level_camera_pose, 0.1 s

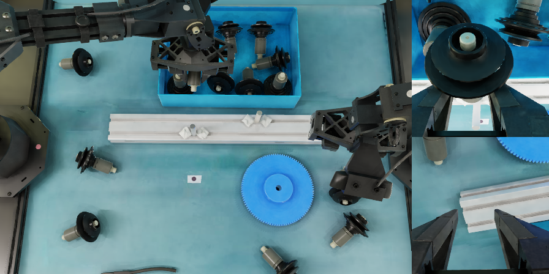R 240 682 176, -1 100 -1, -98 -1 21, 34. L -39 693 324, -2 100 -1, 100 2 -5, 24. Camera 801, -2 96 27, 100 2 0
R560671294499600499402499521034 L490673331498600499600502495024

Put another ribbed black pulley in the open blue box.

R569674284500600499403500524034 L498674346500600500598500517000
